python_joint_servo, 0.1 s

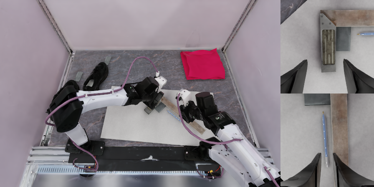R joints 23 42 27 -33 -16 -18, 180 -190 98, 48 51 -72, 74 -68 2, 19. L joints -55 97 65 -17 -10 -11, 252 -32 103, 49 -43 -75, -66 -75 0, 60. Camera -139 -13 851, 49 5 -87, 6 -100 -3
right.servo_j([0.397, 0.736, 0.476, -0.570, -0.280, -0.317])
right.gripper.move(0.019)
left.servo_j([-0.955, 1.694, 1.135, -0.290, -0.171, -0.187])
left.gripper.move(0.060)

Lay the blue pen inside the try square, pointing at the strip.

right.servo_j([0.400, 0.729, 0.484, -0.554, -0.312, -0.312])
right.gripper.move(0.017)
left.gripper.move(0.061)
